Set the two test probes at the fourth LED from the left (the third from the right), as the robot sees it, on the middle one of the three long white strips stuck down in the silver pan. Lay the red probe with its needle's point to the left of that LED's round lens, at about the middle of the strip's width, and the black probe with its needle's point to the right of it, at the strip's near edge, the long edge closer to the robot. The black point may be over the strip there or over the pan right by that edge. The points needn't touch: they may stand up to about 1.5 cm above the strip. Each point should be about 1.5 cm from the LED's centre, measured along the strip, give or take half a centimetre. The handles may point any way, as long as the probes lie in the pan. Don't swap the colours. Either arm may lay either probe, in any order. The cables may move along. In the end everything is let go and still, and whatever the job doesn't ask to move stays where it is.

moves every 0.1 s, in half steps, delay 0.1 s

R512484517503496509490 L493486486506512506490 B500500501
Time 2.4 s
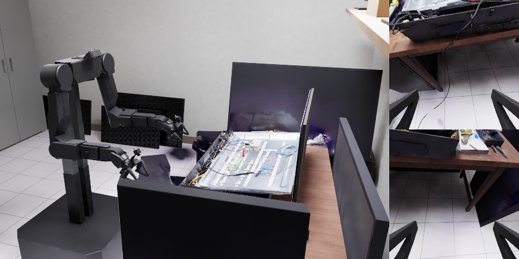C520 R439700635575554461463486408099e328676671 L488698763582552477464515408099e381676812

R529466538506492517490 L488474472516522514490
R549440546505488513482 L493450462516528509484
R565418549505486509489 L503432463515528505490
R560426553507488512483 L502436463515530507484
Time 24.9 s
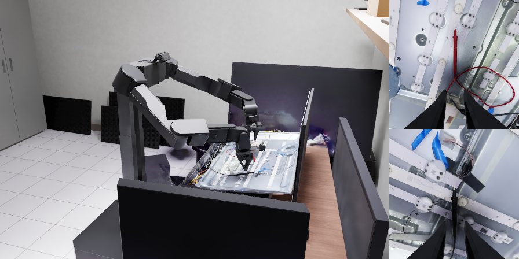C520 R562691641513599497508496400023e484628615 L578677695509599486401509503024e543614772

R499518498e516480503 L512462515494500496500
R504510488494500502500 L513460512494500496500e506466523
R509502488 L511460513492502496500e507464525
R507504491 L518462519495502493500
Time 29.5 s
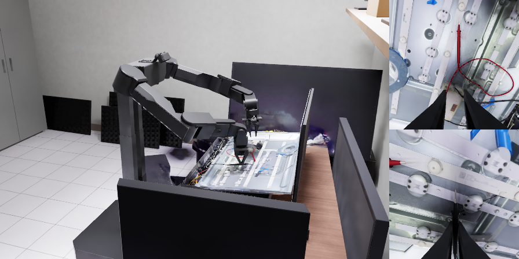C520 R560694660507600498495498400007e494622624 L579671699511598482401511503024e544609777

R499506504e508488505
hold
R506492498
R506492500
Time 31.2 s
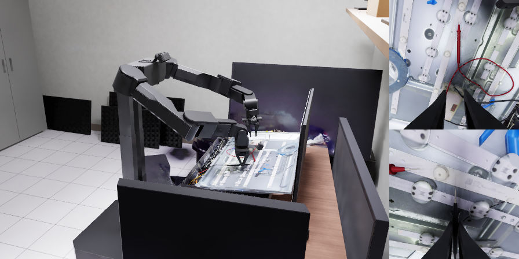C520 R561695661507600497495498400007e496621626 L579671699511598482401511504024e544609777

R497512503
R495510504
R494508502
R492508503
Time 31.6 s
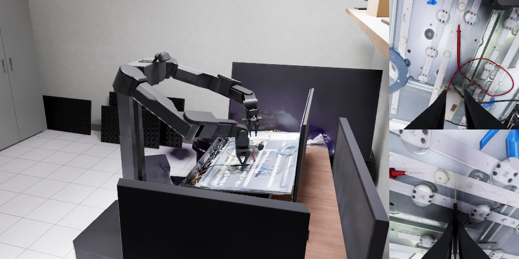C520 R562696661507600497495497400007e496622627 L579671699511598482401511504024e544609777

R492510503
R494506502
R494506502
R494506502
R494506502
R496504501
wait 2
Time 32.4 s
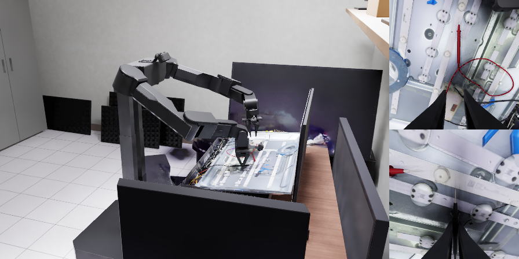C520 R561696662507600497495498400007e496622627 L579671699511598482401511504024e544609777

hold
R498500501
R496502501
R497502503
R497504503
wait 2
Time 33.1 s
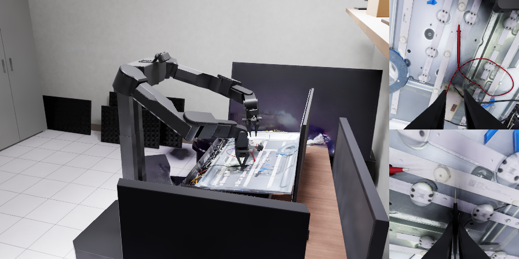C520 R561697662506600497495498400007e496622627 L579671699511598482401511504024e544609777

hold
hold
R498500501500500500514
R498500501500500500512
R498500501500500500511
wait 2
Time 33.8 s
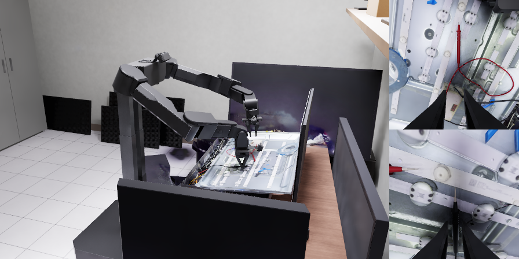C520 R561697662506600498495498400018e496622627 L579671699511598482401511504024e544609777

hold
R499480503
R498460501
R495430493500498494500
R495406474497498486500
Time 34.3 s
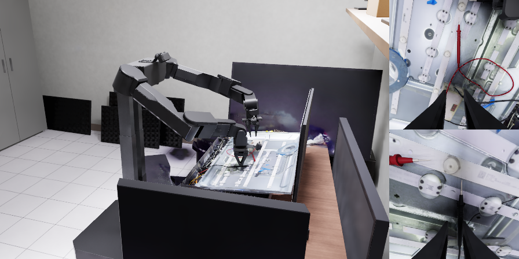C520 R558694665505600499495499400018e494621624 L579671699511598482401511503024e544609777

R488400449496498478500
R477408442499498475500
R463420439500496477507
R467420437499496475508e438456416
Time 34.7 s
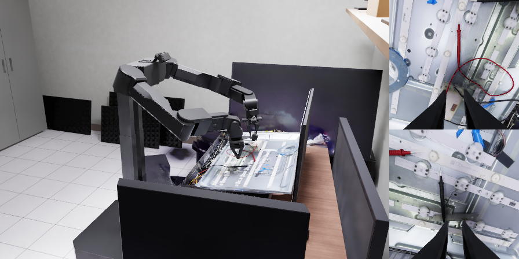C520 R552680654517598496495497400020e488615612 L579671699511598482401511503024e544609777

R485440465500498483505e465462451
R500460487499498492500
R508482504
R506488506
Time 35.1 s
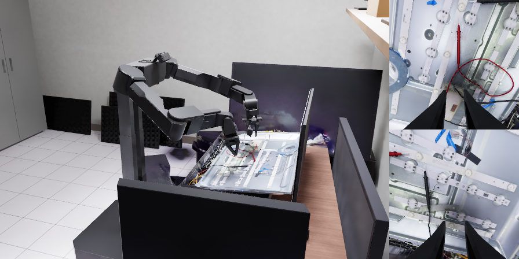C520 R550674648524597496494497400025e481612604 L579671699510598482401511504024e544609777

R508486504
R508486504
R507488502
R507490502
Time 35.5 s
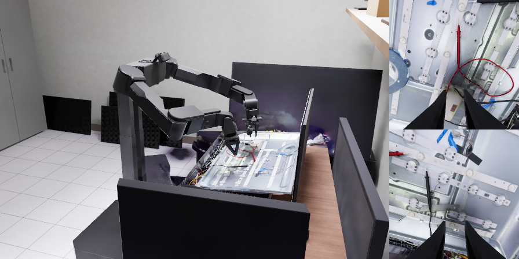C520 R550673648525597496495497400025e481611604 L579671699510598482401511504024e544609777

R503494501
R502496499
hold
hold
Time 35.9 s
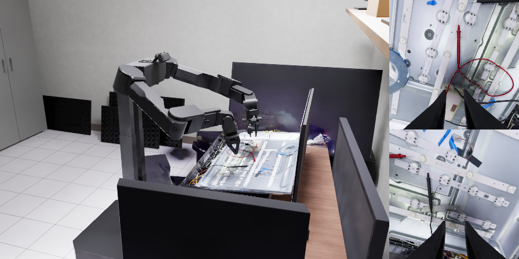C520 R551672648525597496495497400025e482611604 L579671699510598482401511504024e544609777

hold
hold
hold
hold
